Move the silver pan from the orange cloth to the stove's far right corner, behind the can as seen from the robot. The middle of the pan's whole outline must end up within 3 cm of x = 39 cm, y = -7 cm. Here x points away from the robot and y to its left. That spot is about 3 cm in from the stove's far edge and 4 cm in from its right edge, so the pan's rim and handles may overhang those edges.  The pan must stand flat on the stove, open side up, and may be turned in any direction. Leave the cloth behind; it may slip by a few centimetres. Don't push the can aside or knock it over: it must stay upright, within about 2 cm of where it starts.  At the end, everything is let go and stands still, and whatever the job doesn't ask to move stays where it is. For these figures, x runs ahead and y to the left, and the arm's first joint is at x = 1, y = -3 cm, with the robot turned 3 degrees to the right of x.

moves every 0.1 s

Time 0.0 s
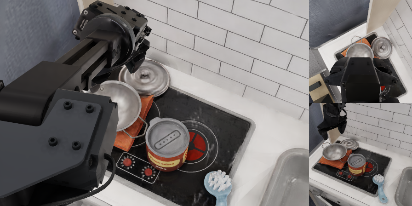C559 R483634343479594526418498442051

R496503499499502497483
R492506497498505495483
R483513495496507490490
R474520492493510486500
R470525491492510484500
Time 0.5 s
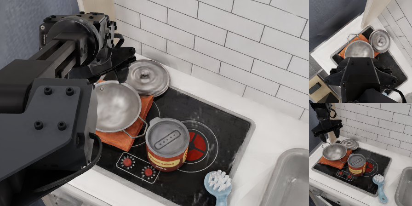C559 R480639342502597523410511459035

R470528491492509483500
R477528493492507485500
R483525494493506487500
R490517497495505491500
R493511497496502495500
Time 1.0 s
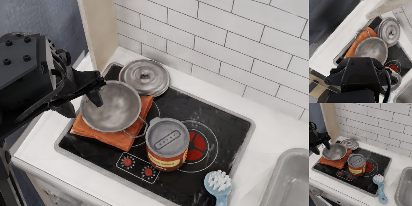C559 R472651340526596511409528470035

R497505498498501498500
R498501498
hold
hold
hold
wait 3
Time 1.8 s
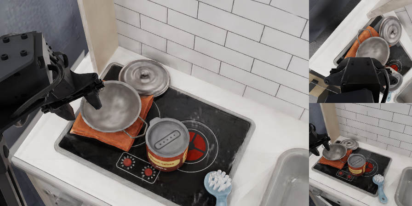C559 R472652339528596510409529470035

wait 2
R500505500
R501511500
R500513500
R500513500
R500511500
R500510500
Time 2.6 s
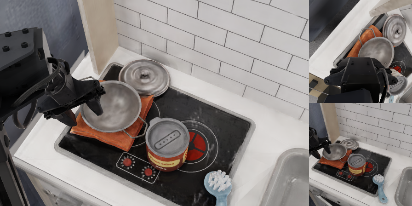C559 R472656339528596509409529470035

R500507500
R500507500
R500507501
R500508500
R500506500
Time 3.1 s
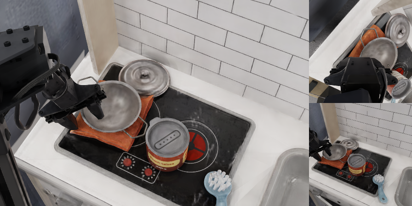C559 R472659339528596508409529470035

R500502501
hold
hold
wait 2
R500501500501500500465
R500501500500500500465
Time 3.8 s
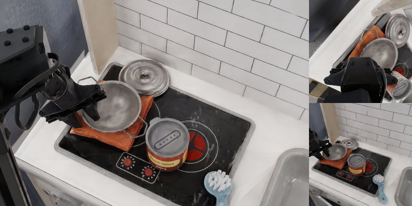C559 R472659339528596509409529470013

R500501499499500500479
R500501499499500500494
R500501499500500500494
R500501500500500500494
R497497501
R494493501
R495481501500502500494
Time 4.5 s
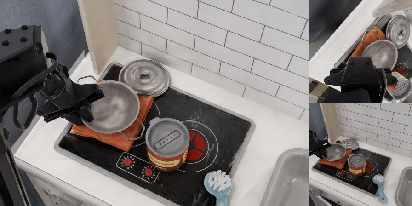C559 R471659339528596509409529470006

R498470501500503500494
R516463501502506500494
R532463499502509501494
R547472496501512501494
R559480496501516500494
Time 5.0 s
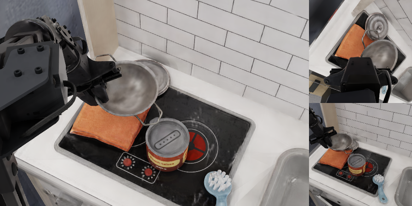C559 R481644340529595507407530480006

R562490495500518500494
R562496496500519500494
R561504499500519500494
R559511502500518500494
R549523502499515500494
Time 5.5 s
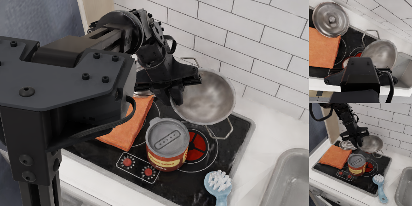C559 R509646339530595498405530508006

R541530502499512501494
R526530501500509501494
R517528500500507500494
R509520500500504500494
R505514500
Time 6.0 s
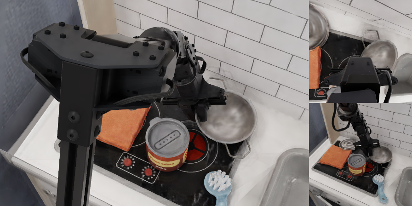C559 R517659340528596494406529517006

R505509500
R505507500
R505503500
R504501499
R503501499
R503501499
R504501499
R504501499
R504501499
R503501499
R503501499
R504501499
R503501499
R504501498
R503501499
R503501499
R504501499
R504501499
R503501498
R503501498
R503501499
R504501499
R504501498
R503501498
R503501498
R503501499
R503501499
R504501498499501500529
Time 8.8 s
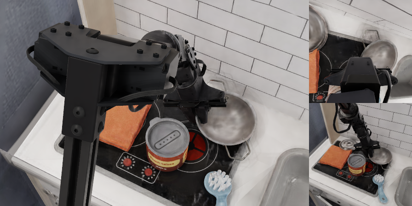C559 R517661341528596495406529518009

R504501498499501500529
R503501499500501500522
R503500498500501500505
R504500498
R503500498
R503500498
R502495499
R500489499
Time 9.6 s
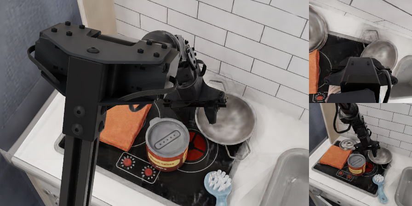C559 R517661341528596494406529518034

R497476499
R495463498
R495462498
R496467497
R497478495
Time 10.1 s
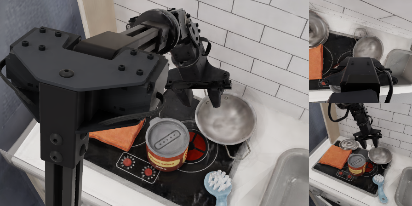C559 R517646340530595495407530520034

R497486496
R497493496
R498497497
R498498498
R499498497
